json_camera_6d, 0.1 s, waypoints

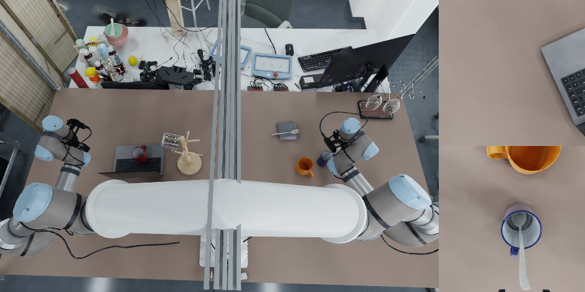R 663 -1 1553, 24 30 93, -44 -82 37, 42. L -758 15 1540, -4 37 93, 93 35 -9, 88. Camera 1634, -1 -42 -91
{"right": {"position": [0.663, -0.001, 1.553], "rotation": [-0.866, 0.496, 0.061, -0.441, -0.815, 0.374], "gripper": 0.042}, "left": {"position": [-0.758, 0.015, 1.540], "rotation": [0.355, -0.861, 0.363, 0.934, 0.346, -0.094], "gripper": 0.088}}

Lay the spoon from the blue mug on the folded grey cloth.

{"right": {"position": [0.674, 0.010, 1.603], "rotation": [-0.868, 0.493, 0.066, -0.435, -0.817, 0.377], "gripper": 0.041}, "left": {"position": [-0.758, 0.015, 1.540], "rotation": [0.355, -0.861, 0.363, 0.934, 0.346, -0.094], "gripper": 0.088}}
